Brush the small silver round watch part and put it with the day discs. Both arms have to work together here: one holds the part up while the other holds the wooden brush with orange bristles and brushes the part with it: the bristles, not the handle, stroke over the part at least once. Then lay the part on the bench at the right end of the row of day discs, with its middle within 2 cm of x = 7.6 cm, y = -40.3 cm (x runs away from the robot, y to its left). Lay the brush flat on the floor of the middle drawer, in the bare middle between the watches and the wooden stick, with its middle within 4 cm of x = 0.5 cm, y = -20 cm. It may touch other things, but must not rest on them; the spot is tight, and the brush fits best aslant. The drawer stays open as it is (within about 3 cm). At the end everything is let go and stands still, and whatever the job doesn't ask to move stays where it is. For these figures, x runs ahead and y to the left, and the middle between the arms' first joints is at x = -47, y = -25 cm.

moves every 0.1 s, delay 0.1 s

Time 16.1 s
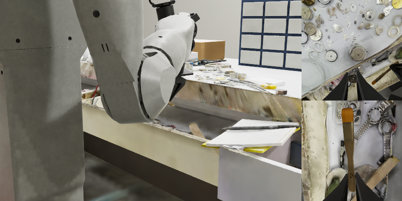C513 R515560524480596518575503566012e491530414 L523528562522598499517496402013e409448586

R519470493507501505500e530496485 L506494500501504492500
R521480493504501501500 L502497501501502495500e491507499
R525480496504501500500 L502497501501501495500e491508499
R519476498506500504500 L504497499501502494500
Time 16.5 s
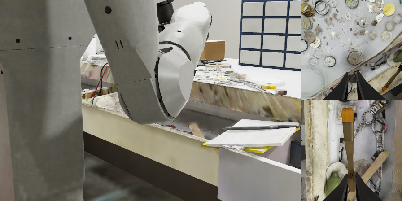C513 R522552521476594525575502566012e499529409 L525526561529596499512495401013e406449585

R520471498507500505500e530493489 L505497497500504492500
R527471498506501503500e541489488 L507496497501504491500
R535473497504501501500e545486490 L508496497502504490500
R530479499 L506497498501504492500
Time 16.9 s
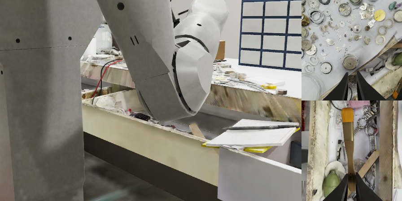C513 R529543520469589532575502567012e508527407 L527526559539592497506494400013e403451585

R528483505 L504497498500504493500
R526484511e535485507 L505497501501503491500
R526486512e541481505 L504497501501503491500e487511497
R534489515 L503499499501504491500e486513496
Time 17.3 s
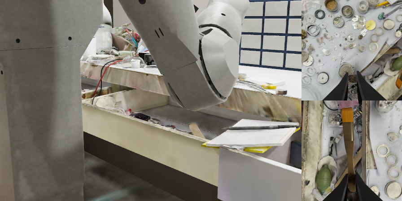C513 R539537523468588534575501566012e519523408 L530525557550587494499493400013e401452585

R536493521 L502501497501505491500
R521496524e524485517 L502501498501504492500
R511496523e524484514 L503498499501504492500
R512495517 L504497500501504492500e489511496
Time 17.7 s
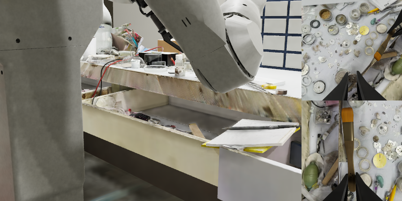C513 R550537530469589534575501566012e530517413 L532526554559580490491494401013e397456584

R520495514 L503498501501503493500e489514495
R513496513e515488509 L501502500500502494500
R507497512e516488505 L499503500500502496500
R502496507 L500498503
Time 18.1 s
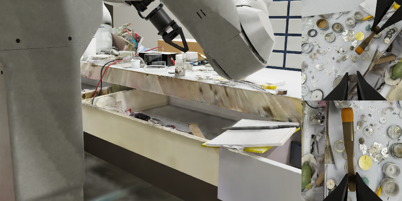C513 R555537535470589534576500566012e536513417 L533526553565575486486494401013e394460582

R503496502 L504496502502502494500
R500497501 L506496500502504490500e491510496
R499497501e510493496 L504498499501505490500e490512495
R498497501e512492495 L501503498500504491500
